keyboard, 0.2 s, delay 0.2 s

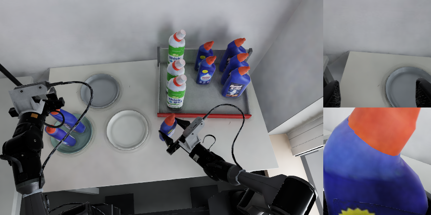R 25 790 257, -72 18 67, 69 2 72, 68. L -365 628 310, -21 47 86, 97 0 23, 65. Camera 974, 0 92 39, 100 0 0

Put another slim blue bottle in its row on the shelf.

R> d20 r1 w17 e5 x24
